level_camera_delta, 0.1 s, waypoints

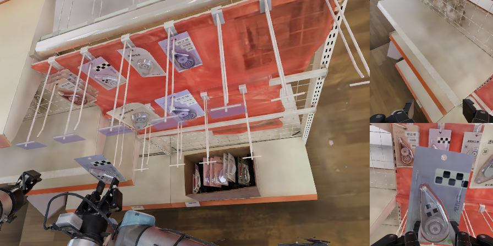R -451 608 135, -6 43 90, 99 -7 10, 45. L -684 553 122, -45 82 36, 56 -5 83, 74. Camera 1593, -30 86 42, 94 33 0

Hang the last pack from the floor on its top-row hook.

R500466522504500494461 L499500500499500500499
